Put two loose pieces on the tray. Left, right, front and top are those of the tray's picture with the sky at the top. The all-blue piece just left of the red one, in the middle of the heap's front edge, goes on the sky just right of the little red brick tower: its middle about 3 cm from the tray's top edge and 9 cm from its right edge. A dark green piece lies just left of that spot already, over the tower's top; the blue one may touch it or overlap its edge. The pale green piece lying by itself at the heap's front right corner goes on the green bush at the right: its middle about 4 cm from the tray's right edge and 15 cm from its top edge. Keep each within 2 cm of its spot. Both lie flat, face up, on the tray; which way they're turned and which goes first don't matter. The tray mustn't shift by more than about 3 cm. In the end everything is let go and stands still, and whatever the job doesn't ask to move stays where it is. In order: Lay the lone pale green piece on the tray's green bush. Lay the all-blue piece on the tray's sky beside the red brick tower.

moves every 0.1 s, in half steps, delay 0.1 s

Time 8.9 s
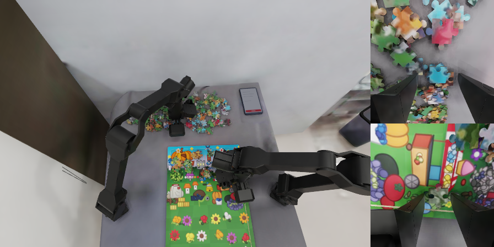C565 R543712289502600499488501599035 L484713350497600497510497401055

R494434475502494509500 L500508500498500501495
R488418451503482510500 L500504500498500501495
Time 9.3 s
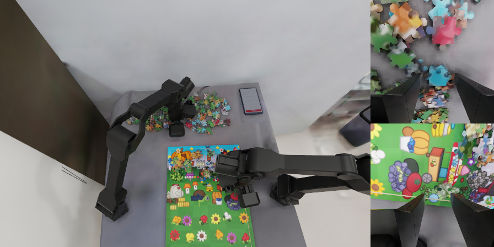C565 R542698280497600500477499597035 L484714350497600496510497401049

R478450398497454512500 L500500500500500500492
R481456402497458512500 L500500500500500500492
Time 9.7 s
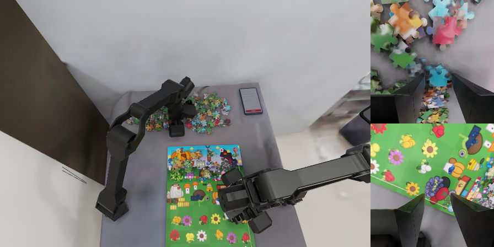C565 R537689262489599496449498586035 L484713350497600497510497401035

R497492482500492500500 L500500500500500500492
R500496493 L500500500500500500495
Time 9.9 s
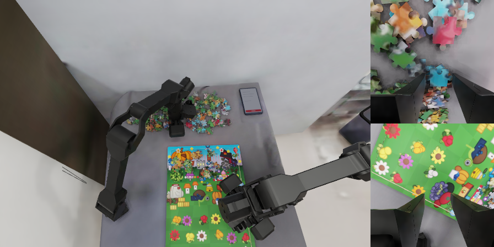C565 R537688260490599496447498585035 L484713350497600497510497401034

L499500498500500500495
L500500500500500500506
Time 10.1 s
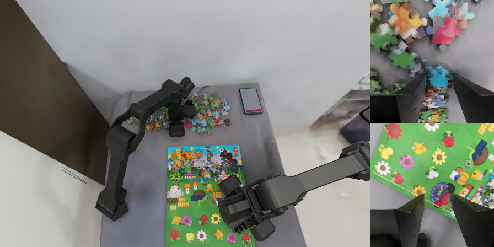C565 R537688260490599496447498585035 L484713350497600497510497401034

hold
L508476494
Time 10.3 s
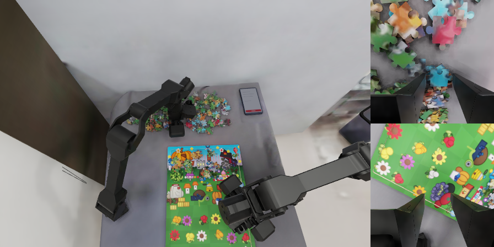C565 R537688260490599496447498584035 L484713350497600497510497401034

L516452488
L554452462500488500500
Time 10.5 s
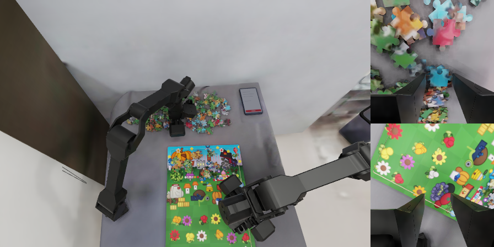C565 R537688260490599496447498584035 L485709349497600497510497401034

L584464439501478502500
L605484423501474502500
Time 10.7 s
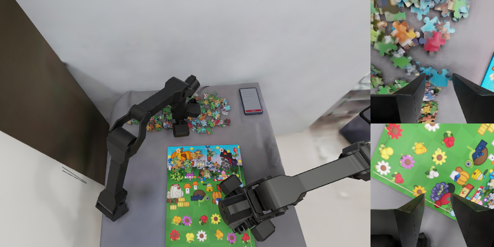C565 R537688260490599496446498584035 L494706343497600497518498402034

L601494421500474500500
L599504422500472500500
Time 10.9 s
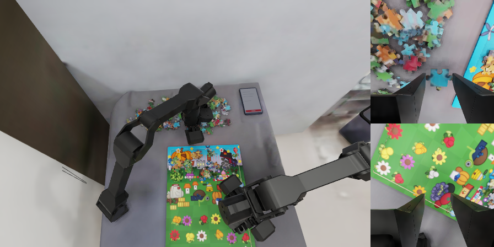C565 R537688260490599496446498584035 L504705335496600497526499403034

L602506423500472500500
L597504429500474500500
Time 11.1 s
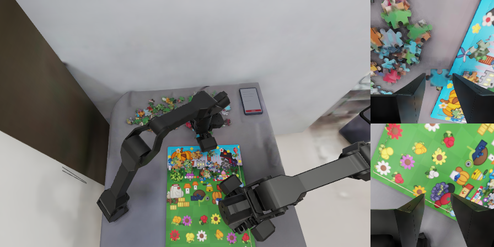C565 R537688260490599496446498584035 L514706327496600498535499406034

L588504434500476500500
L561502454500488500500
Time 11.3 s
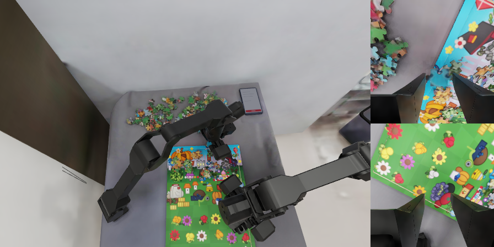C565 R537688260490599496446498584035 L523706320496600498543500410034

L537502472500500500500
L516502491
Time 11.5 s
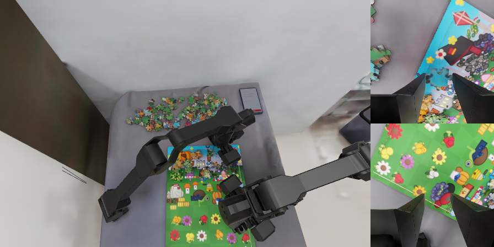C565 R537688260490599496446498584035 L527706317496600498544500410034

L506500495
hold
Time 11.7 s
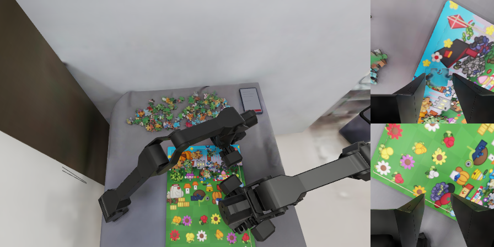C565 R537688260490599496446498584035 L528706317496600498543500410034

hold
hold
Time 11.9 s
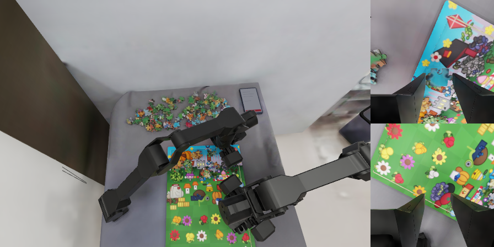C565 R537688260490599496446498584035 L528706317496600498543500410034

L504512499
L509524498
L509528498
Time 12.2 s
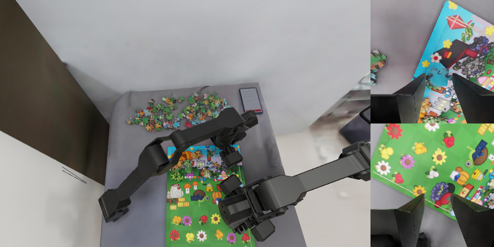C565 R537688260490599496446498584035 L529709317496600498543500410034

L508524497
L506520498
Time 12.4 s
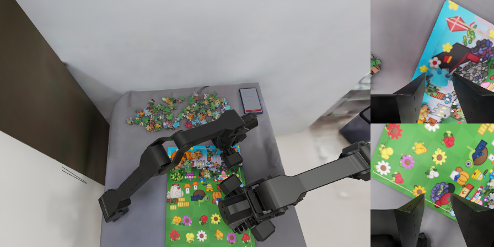C565 R537688260490599496446498584035 L529711317496600498543500410034

L503518500
L500512500
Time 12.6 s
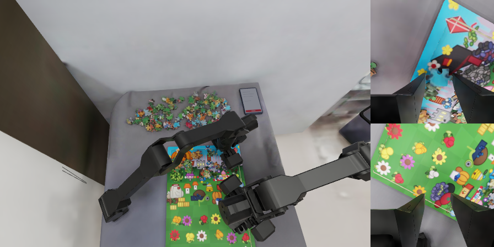C565 R537688260490599496446498584035 L530713317496600498543500410034

L500508500
L500506500
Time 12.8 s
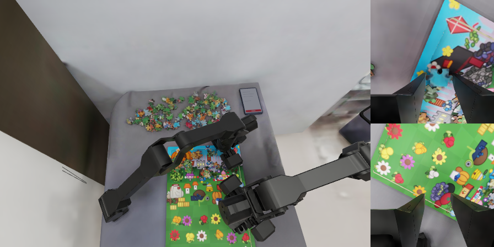C565 R537688260490599496446498584035 L530713317496600498543500410034

hold
hold
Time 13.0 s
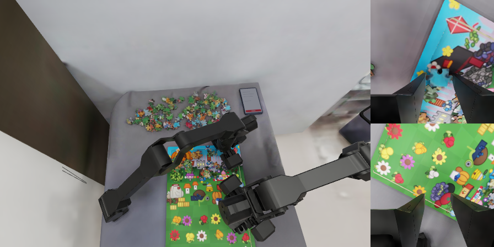C565 R537688260490599496446498584035 L530713317496600498543500410034

L499504498
L499504498
hold
L499504498
L499504498
L499504498501500502514
L500502500501500502514
L500502500498500501509
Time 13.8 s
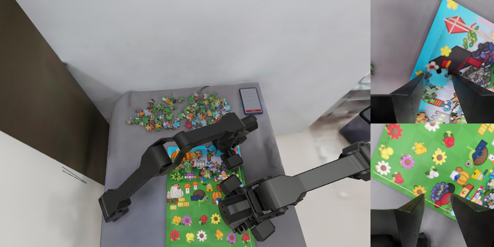C565 R537688260490599496446498584035 L530713316496600498543500409049

hold
L498486501502500499500
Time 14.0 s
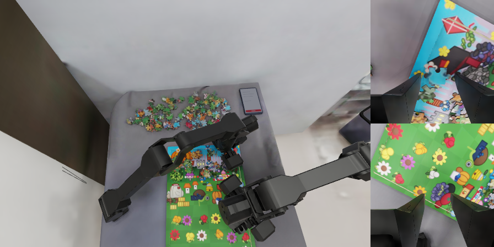C565 R537688260490599496446498584035 L530713316496600498543500410047

L498470501503500498500
L493440508506498491500
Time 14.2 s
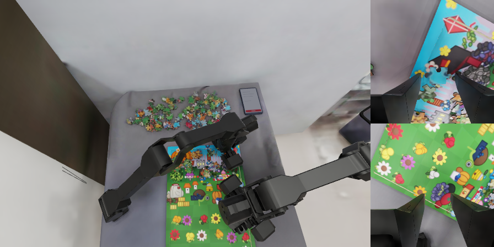C565 R537688260490599496446498584035 L530712317496600499543501410047

L489414516508494487500
L476412528508490487500
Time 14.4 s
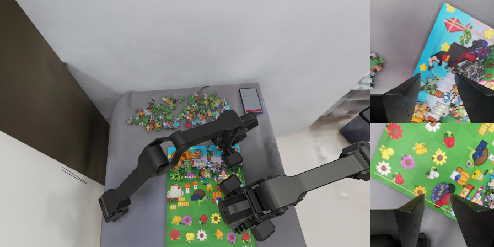C565 R537688260490599496446498584035 L529703318501600502545501411047

L468420534508488487500
L473448528506492491500
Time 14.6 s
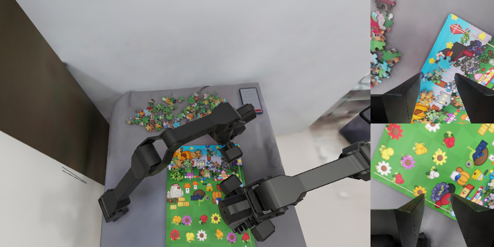C565 R537688260490599496446498584035 L526696322504600504549502413047

L482466519502494496500
L492484506
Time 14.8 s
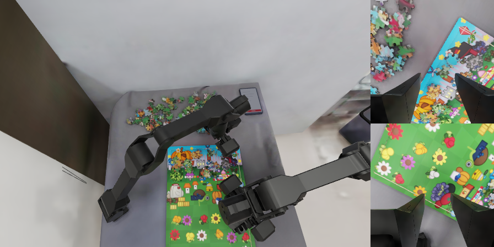C565 R537688260490599496446498584035 L524692324506600506551502414047

L500492500
L503496498
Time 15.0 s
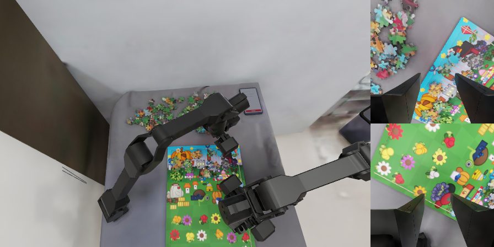C565 R537688260490599496446498584035 L523692325506600506552502414047

L503496498
L502496499
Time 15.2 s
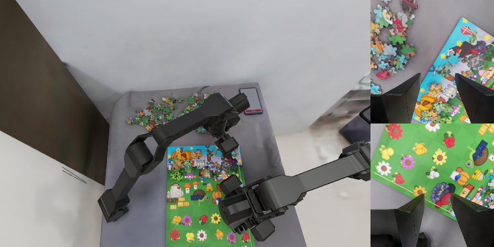C565 R537688260490599496446498584035 L523692324506600506551502414047

hold
hold
hold
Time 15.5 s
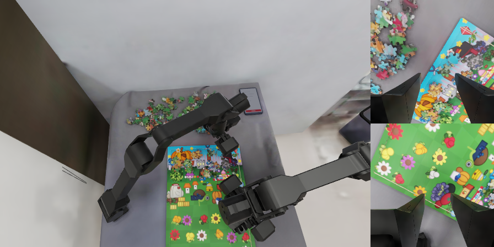C565 R537688260490599496446498584035 L523692324506600506551502414047

hold
hold
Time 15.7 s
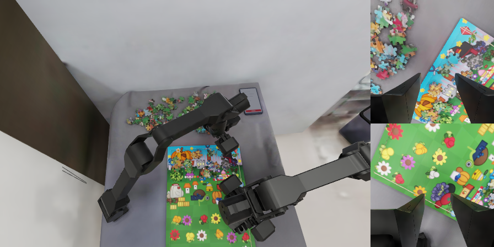C565 R537688260490599496446498584035 L523691324506600506551502414047

hold
hold
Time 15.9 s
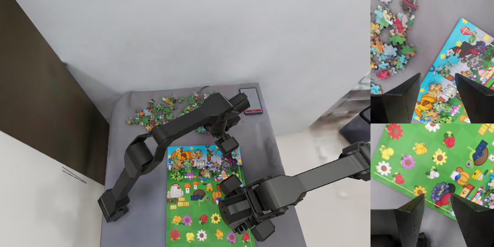C565 R537688260490599496446498584035 L523691324506600506551502414047

hold
hold
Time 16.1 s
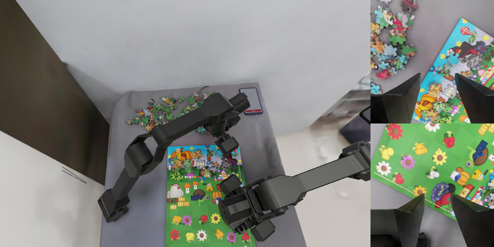C565 R537688260490599496446498584035 L523691324506600506551502414047

hold
hold
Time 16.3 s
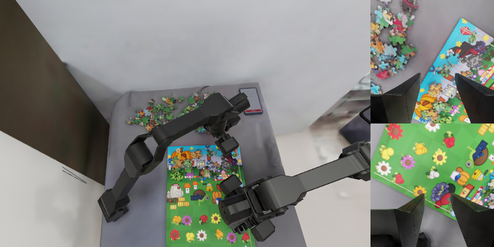C565 R537688260490599496446498584035 L523691324506600506551502414047

hold
hold
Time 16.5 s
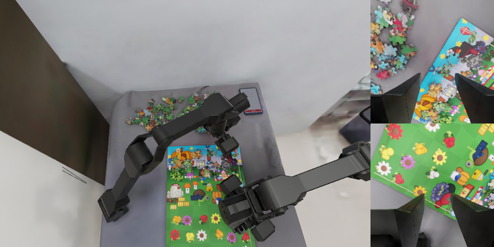C565 R537688260490599496446498584035 L523691324506600506551502414047

hold
hold
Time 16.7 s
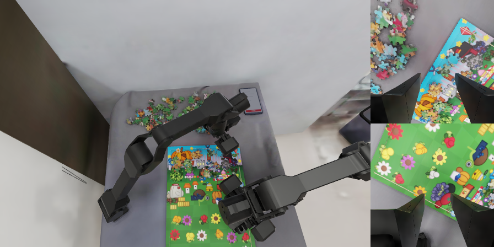C565 R537688260490599496446498584035 L523691324506600506551502414047

done
